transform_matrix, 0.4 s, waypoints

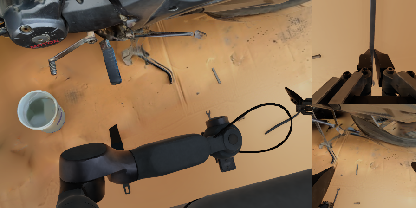R 293 -339 377, 78 20 -59, 23 -97 -1, 101. L 253 -161 21, 18 -14 -97, 0 99 -14, 6. Camera 122 70 1226, 22 -5 -97, -24 -97 0
right matrix: 0.579 0.233 0.781 0.293 0.128 -0.972 0.195 -0.339 0.805 -0.013 -0.593 0.377; gripper: 0.101
left matrix: -0.984 -0.001 0.180 0.253 -0.027 0.990 -0.138 -0.161 -0.178 -0.140 -0.974 0.021; gripper: 0.006

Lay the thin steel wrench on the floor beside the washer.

left matrix: -0.985 0.010 0.171 0.251 -0.015 0.990 -0.140 -0.162 -0.171 -0.141 -0.975 0.018; gripper: 0.000
